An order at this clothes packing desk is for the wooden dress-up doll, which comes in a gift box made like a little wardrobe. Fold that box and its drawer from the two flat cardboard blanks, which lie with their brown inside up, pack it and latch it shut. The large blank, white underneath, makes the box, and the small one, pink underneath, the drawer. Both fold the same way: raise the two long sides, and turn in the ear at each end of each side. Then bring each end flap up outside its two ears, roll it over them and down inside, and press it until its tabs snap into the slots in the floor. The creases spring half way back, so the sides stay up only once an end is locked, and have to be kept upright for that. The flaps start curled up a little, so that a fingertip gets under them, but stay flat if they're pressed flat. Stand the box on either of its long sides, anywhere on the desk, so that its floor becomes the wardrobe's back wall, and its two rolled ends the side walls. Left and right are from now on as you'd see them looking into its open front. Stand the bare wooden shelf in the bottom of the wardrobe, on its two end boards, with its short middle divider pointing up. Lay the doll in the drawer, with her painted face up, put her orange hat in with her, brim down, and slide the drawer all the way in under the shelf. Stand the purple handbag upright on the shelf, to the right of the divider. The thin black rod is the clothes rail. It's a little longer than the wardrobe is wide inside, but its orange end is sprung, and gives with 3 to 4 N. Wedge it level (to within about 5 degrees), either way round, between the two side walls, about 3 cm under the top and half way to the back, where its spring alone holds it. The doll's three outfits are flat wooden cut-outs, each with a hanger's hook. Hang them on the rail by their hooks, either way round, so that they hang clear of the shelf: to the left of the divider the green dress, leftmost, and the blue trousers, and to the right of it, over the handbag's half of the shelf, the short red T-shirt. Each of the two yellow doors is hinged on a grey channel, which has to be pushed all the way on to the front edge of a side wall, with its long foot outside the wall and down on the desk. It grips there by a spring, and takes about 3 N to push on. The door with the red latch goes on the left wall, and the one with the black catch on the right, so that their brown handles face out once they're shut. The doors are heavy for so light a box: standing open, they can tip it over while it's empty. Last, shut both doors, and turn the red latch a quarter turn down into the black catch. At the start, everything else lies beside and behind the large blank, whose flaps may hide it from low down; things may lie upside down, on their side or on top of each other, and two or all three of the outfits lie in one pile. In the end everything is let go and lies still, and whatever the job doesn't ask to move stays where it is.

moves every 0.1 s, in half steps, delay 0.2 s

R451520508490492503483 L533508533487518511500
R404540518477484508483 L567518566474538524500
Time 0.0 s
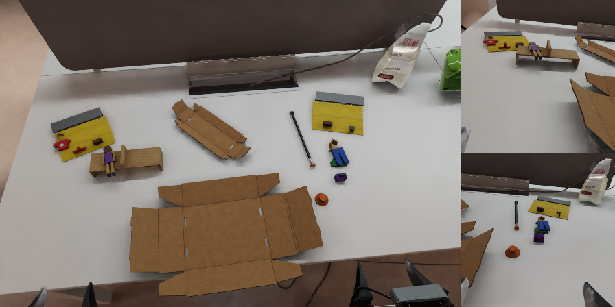C560 R570654281492519598599494510087 L419656270492524597599489510088

R386540523477484510473 L583502585477550530500
R388526525483488513481 L585488589485552531500
R383516528487488511473 L589498588486556529495
R379522528485486509481 L591508584484558527495
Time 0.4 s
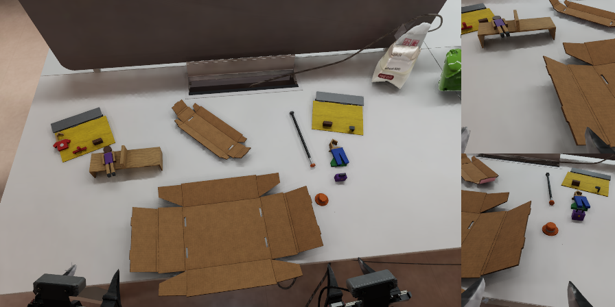C560 R552666282480537591597497523058 L431663281510544589599502488088

R379528526484486505473 L592512582484560523495
R378534524484486501481 L592516578482562521500
R380538522484486497473 L590520572480562518500
R380540522487484493481 L591522570483564515500
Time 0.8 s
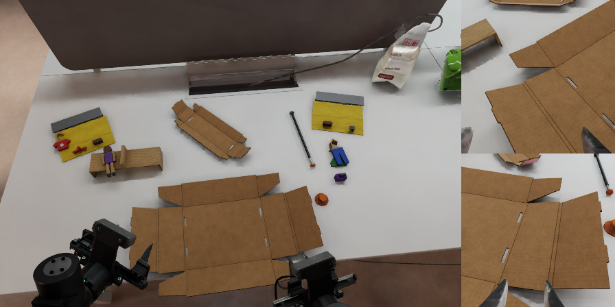C560 R528674285470549582594501534023 L448666297532558575587513453082

R427524514492490495494 L591524566483564511500
R476510502 L591524564483564509500
L591520562486564505500
L589520560486564501500
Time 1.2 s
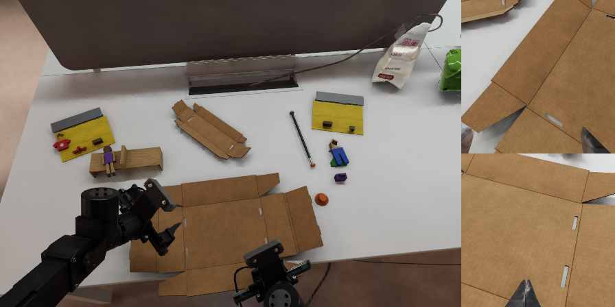C560 R511680288466556575591500542000 L463670311549569554566512426082

L588520557484564499494
L588520553484562497494
L555512519488540495500
L521504486490520495500
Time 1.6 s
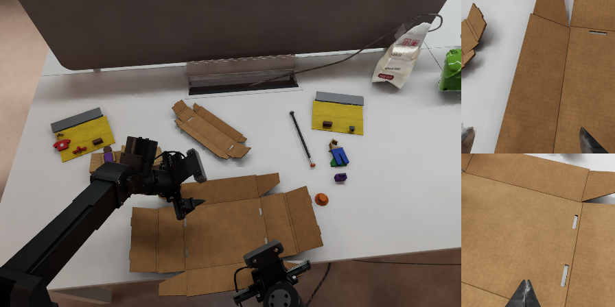C560 R511680288466557575591500542000 L482676329564573523528506404078

L505490486496508496500
L504486494
L502490494
L502490494
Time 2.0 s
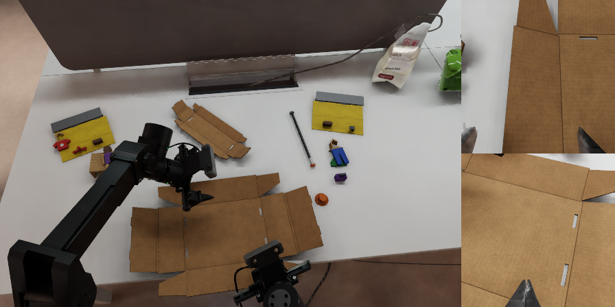C560 R511680288466557575591500542000 L487678330566574512516502401076

L502492494
L502494498
L502494498
L500496498
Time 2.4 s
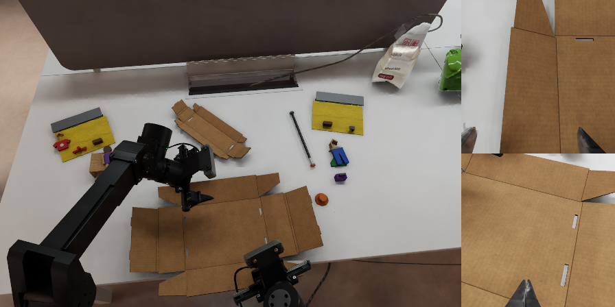C560 R511680288466557575591500542000 L487678329567573511515501401076

L500496500
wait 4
R500530500 L500516500
R500560500 L500534500
R500554498 L500534502
R498534502 L500540506
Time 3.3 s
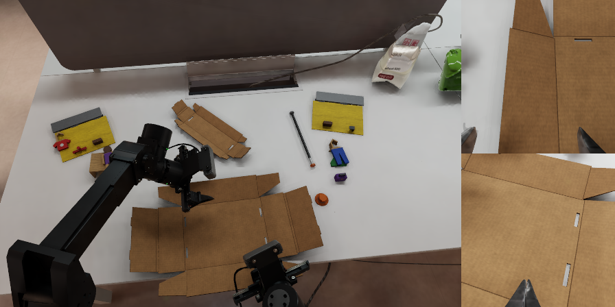C560 R511684288466557575591499542000 L487678329568573511515501401076

R498530504 L500554504
R502524500 L498558502
R504516496 L500548500
R506516495494500496500 L501528492
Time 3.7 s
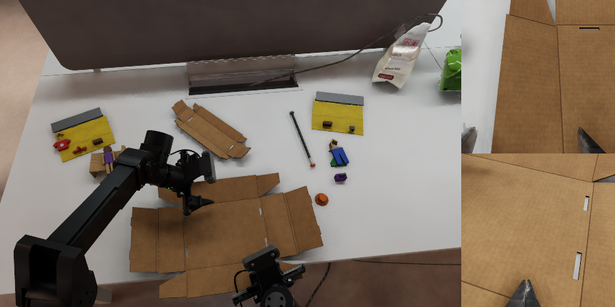C560 R510690289465555576591501541000 L487685329568573511515501401076

R506516495494500496500 L503518482
R507516493494500496500 L504498480
R506516495494500496500 L507478487
R506516495496498496500 L508476481
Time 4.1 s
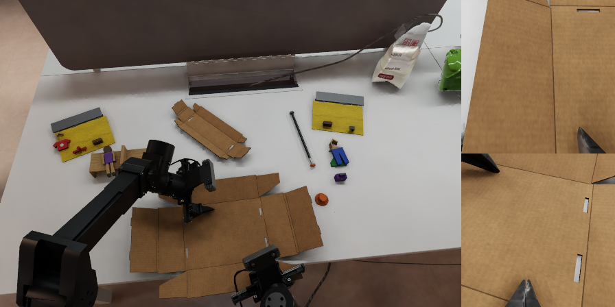C560 R510690289465554577591501541000 L487690326568573511515501401076

R506514495496498496500 L506478478
R505514492495498494500 L505488484
R505514492495498494500 L505494484
R507514493495498494500 L503496482
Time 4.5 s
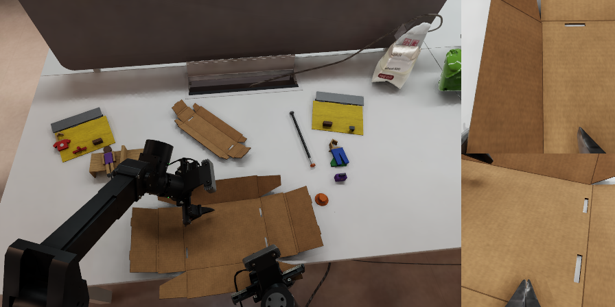C560 R510690289465553577591502540000 L488684324568572512514503401076

R507514493495498494500 L504496480
R507514493495498494500 L503498482
R505514492496498496500 L503502486
R504514494 L503504492496498504477
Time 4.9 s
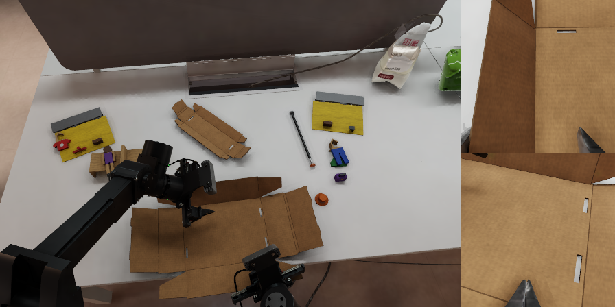C560 R510690289465554577591502540000 L488682322568572512514503401076

R504512494496498496500 L502506494496498504477
R504512494494498496500 L502508494494498503463
R505512492494498496500 L503512492494500503474
R503512492494498496500 L501514492492500503460
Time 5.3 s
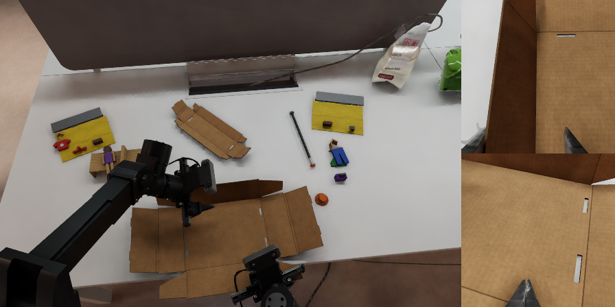C560 R510690289465553577591502540000 L488680322568572514515504401050

R505512492496498496500 L500516494492500503468
R504514494496498496500 L500520494492500503482
R504512494 L498522496496500504500
R504512494 L498522502
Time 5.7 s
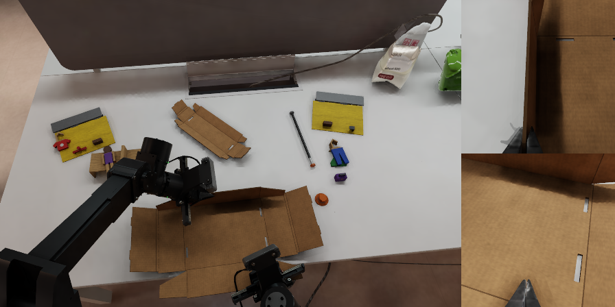C560 R510690289465554577591502541000 L489679322569571512515502401003

R504512494496500496500 L498522502
R505512492496500496500 L498520502
R506512495496500496500 L498522502
R506512495496498496500 L498520502
R504512494496498496500 L498518502
R504512494496498496500 L498518502
R504512494496500496500 L498518502
R504512494496500496500 L498520502500498506498
R506512495496500496500 L498518502
R506512495496498496500 L498518502500498506498
R504512494497498494500 L498520502500498506498
R504512494496498496500 L498518502
R504514494496500496500 L498518502
R505496490496500496500 L498520502500498506498
R507478489496500496500 L498520502500498506498
R505482488 L497504514503500506498
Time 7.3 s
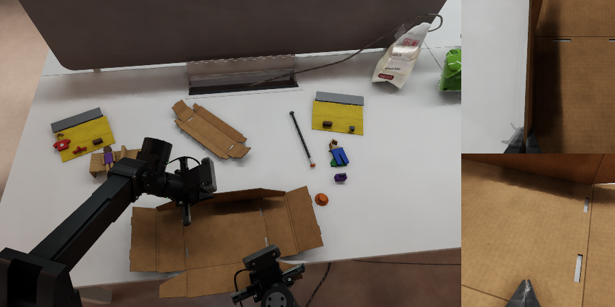C560 R510690289465554577591502541000 L489679321569571511515501401003

R496482498 L496490526505500506498
R489480507504502504500 L491480535513500507498
R487482511503502506500 L484468543523498508498
R483482531505502506500 L482452545538496507498
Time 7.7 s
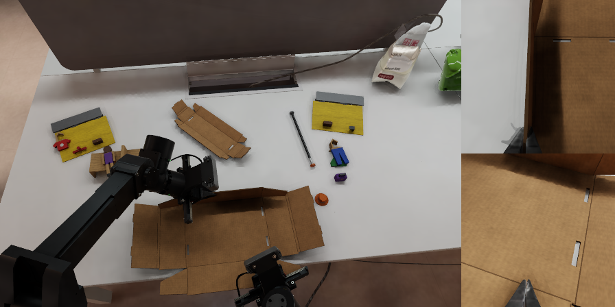C560 R512690286468559574591499541000 L490678323569571510513502401003

R482482549505502506500 L482438545548496508498
R481480557505502506500 L485422537556498507498
R483482557506502504500 L490420523560500507498
R481482555508502505500 L493424511560500505498
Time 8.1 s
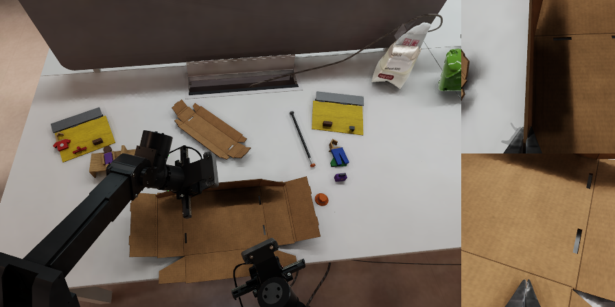C560 R510690292468559574592500540000 L488673328566571524512521403003

R484482553510502505500 L498424504562500505498
R486482551509502507500 L499428494562500505498
R486482551511500507500 L499428488564500505498
R486482547511500507500 L502434478566500503498
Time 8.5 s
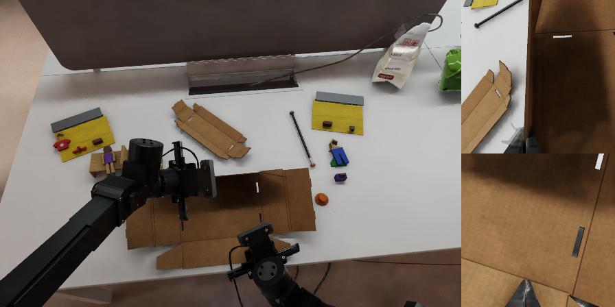C560 R508690300469559575592500538000 L487662329563562546510553416003

R486484543512500505500 L503440468566500503498
R489486537512502505500 L507448460564502503498
R491486535511502507500 L510458453560502503498
R494488526509502507500 L511468445556504503498
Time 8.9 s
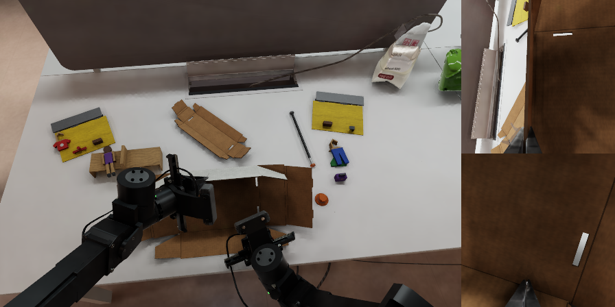C560 R507690307468556577592500538000 L486653324561543567507581442003

R495488518510500505500 L513476437552504502498
R495488514508500505500 L513486435548504502498
R497490514508500505500 L513492435546504504498
R497490514508502503500 L515498437542506503498
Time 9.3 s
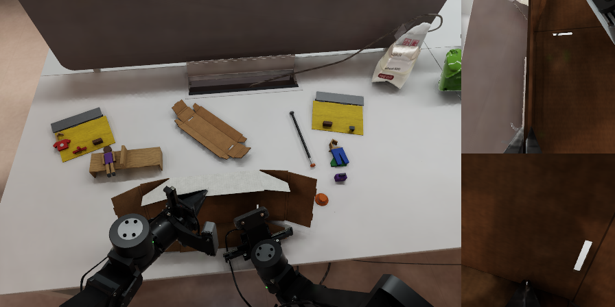C560 R506690311467553579592500538000 L487648314559519579505596474003

R497490512506502502500 L515506441540506503498
R500486500 L513504463524506502498
R501484488 L512500481508506501498
R510482453 L509500493500506500498
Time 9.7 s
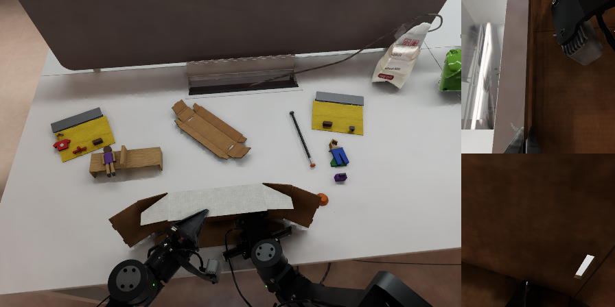C560 R505690311467551579592500538000 L488647304558499581502600500003

R515480419 L506500495
R518474427508506505514 L507500485
R520470450509510507513 L508500477
R525464470513516509528 L508502473
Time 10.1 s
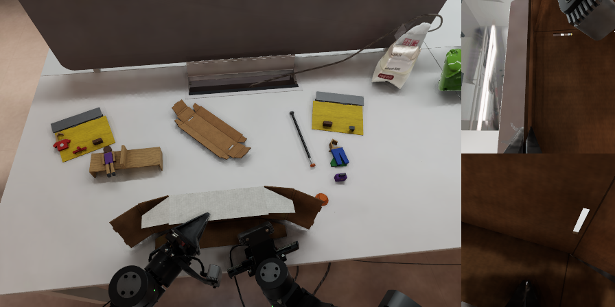C560 R509690300468553579592498539001 L488647303559498581502600502003

R526458482517520511519 L506502472
R525450492521522514529 L503502482
R525446492521522516520 L503502492
R525446492521522516529
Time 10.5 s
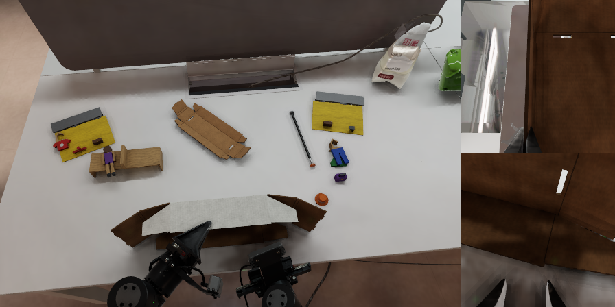C560 R516690291475553581595495532035 L489647298560497580502600502003

R525448490521524516520
R525450490521524516528
R527450490521524516520
R514456499519516516510
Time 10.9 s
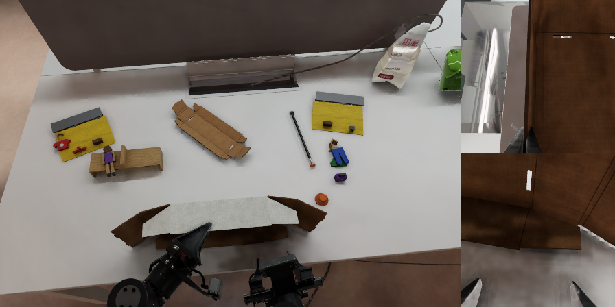C560 R522687287484547587597494522072 L489647298560497580502600502003

R501464506515510515500
R493466509511506515500
R491470509511506513500
R491470509511504513500
